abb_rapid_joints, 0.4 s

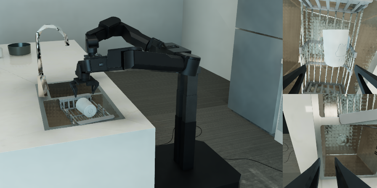R joints -118 43 119 -89 -101 50 74, 546 -217 138, 0 7 -100, 100 0 0, 29. L joints 103 -16 -113 62 103 -35 -67, 660 44 79, 4 -17 -98, -98 -21 0, 99. Torso joints 164. Base. Camera 959 1772 706, -32 -88 -34, -94 34 0
T_ROB_R: MoveAbsJ [-118.4,42.9,119.1,-88.6,-101.3,50.3,73.9], vmax, fine, tool0;
T_ROB_R: g_MoveTo 29.1;
T_ROB_L: MoveAbsJ [103.0,-15.9,-112.9,62.4,102.5,-34.8,-66.7], vmax, fine, tool0;
T_ROB_L: g_MoveTo 99.3;
Set_torso [163.6];
Set_base [0.0,0.0,0.0];

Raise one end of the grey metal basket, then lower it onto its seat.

T_ROB_R: g_MoveTo 29.5;
T_ROB_L: MoveAbsJ [102.1,-15.2,-112.9,62.8,102.0,-33.1,-65.8], vmax, fine, tool0;
